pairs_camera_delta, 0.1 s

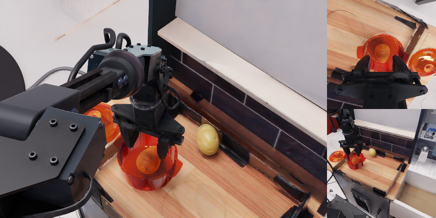R -21 45 634, 2 61 79, -92 -30 25, 38. Camera 597, 0 -62 -79

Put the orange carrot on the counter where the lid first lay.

position x=+0 y=+2 z=+2 rotation rx=-0.4 ry=-0.1 rz=+0.9 grip=+1
